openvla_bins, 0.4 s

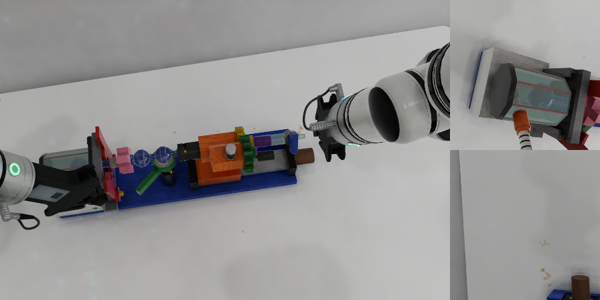R 139 -28 735, -7 4 100, 14 99 -3, 0. L -172 64 688, 44 23 87, 80 -54 -27, 0. Camera 785, 0 -46 -89

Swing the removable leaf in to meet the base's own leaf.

128 128 128 128 128 128 0 126 115 131 128 128 128 0
